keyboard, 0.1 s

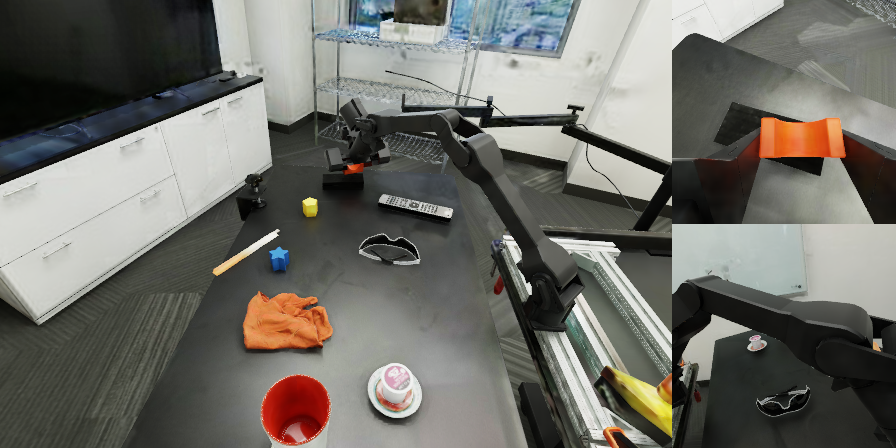R 49 512 955, -20 78 60, 95 0 31, 56. Camera 581, 0 61 79, 100 0 0

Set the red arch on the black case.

> f5 w1 x11
